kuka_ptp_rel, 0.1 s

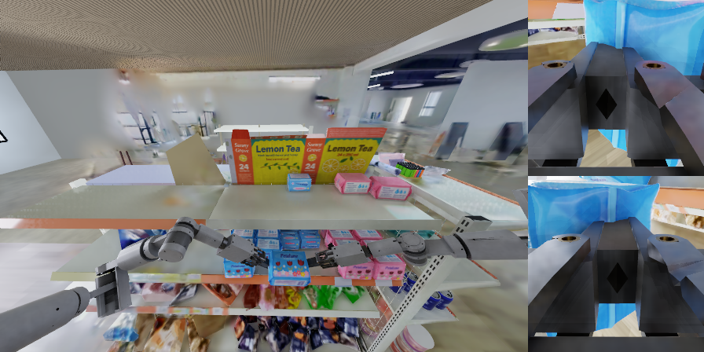R joints -44 26 9 -113 141 11 -9, 474 -162 200, 12 86 -50, 20 -51 -84, 0. L joints 44 78 -40 -113 -45 72 -86, 468 -1 205, 12 -71 -70, -11 -71 70, 0. Torso joints 128. Base. Camera 96 -1 769, 90 2 -44, 1 -100 -1

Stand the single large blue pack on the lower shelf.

R: PTP_REL {A1 -2.72, A2 0.39, A3 2.20, A4 0.16, A5 -0.31, A6 -0.63, A7 -2.38}
L: PTP_REL {A1 0.71, A2 0.06, A3 0.94, A4 -0.18, A5 2.42, A6 -0.39, A7 0.39}
